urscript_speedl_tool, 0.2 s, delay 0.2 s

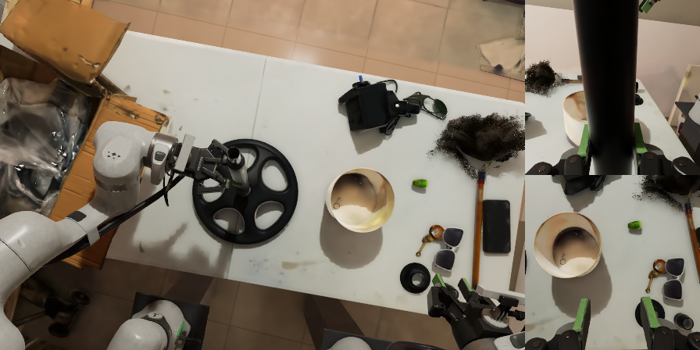R 396 776 -192, 9 86 50, 99 0 -17, 50. L -54 891 37, 96 7 -28, -27 -15 -95, 38. Camera 1194, 0 100 4, 100 0 0

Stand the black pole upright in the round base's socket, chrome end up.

speedl(in_tool([0.000, 0.000, 0.000, 0.00, 0.00, 0.00]), a=5) # right
rq_move(115) # right
speedl(in_tool([-0.008, 0.007, -0.001, -0.01, 0.03, -0.02]), a=5) # left
rq_move(254) # left
